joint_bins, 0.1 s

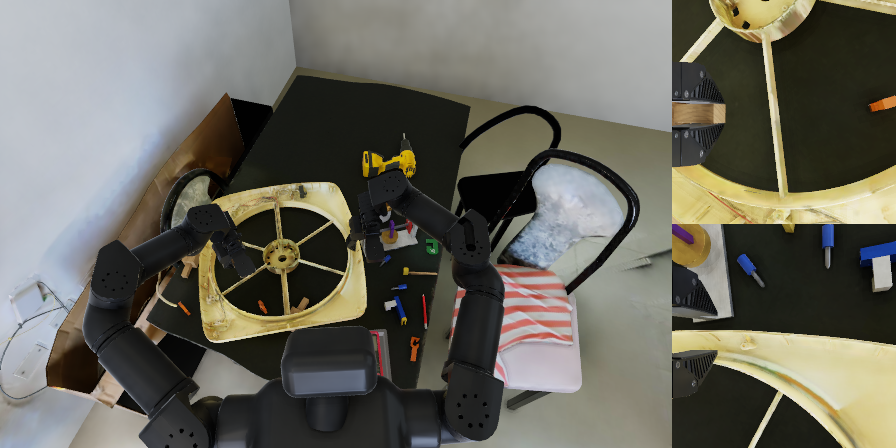R joints -97 -26 104 -61 18 -55 65, 550 -109 110, 18 2 -98, -9 100 0, 33. L joints -120 46 -136 -89 -6 -17 -59, 523 300 90, 23 13 -96, -49 87 0, 18. Camera -105 -22 1185, 57 -1 -82, -4 -100 -2

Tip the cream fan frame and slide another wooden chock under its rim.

129 128 128 129 130 128 127 82 128 128 128 128 128 128 128 0
